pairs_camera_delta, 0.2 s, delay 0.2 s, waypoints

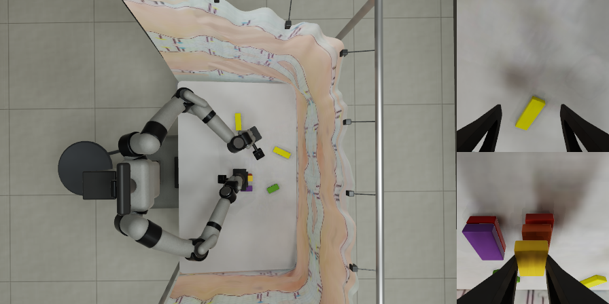R 84 131 1943, 36 1 93, 0 -100 1, 28. L 94 -66 1884, 0 1 100, -86 50 0, 59. Camera 1991, -1 -1 -100

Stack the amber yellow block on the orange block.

R: position x=+0 y=-6 z=+6 rotation rx=+0.9 ry=+0.2 rz=+0.0 grip=-28 | L: position x=+0 y=+0 z=+0 rotation rx=+0.4 ry=+0.3 rz=+0.3 grip=-1
